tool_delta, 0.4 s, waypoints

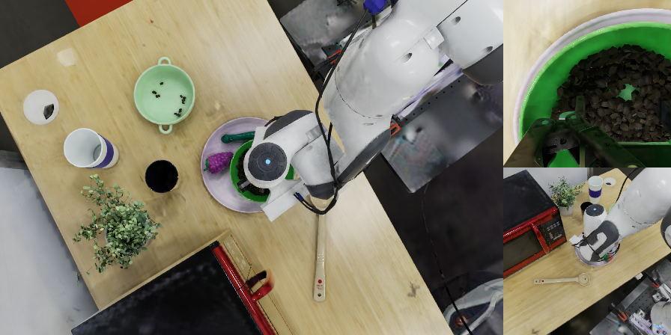R 26 1141 76, 0 100 1, -81 0 -58, 70. Camera 1169, 0 100 8, 100 0 0

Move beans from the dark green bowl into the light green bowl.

R499502502500500500499
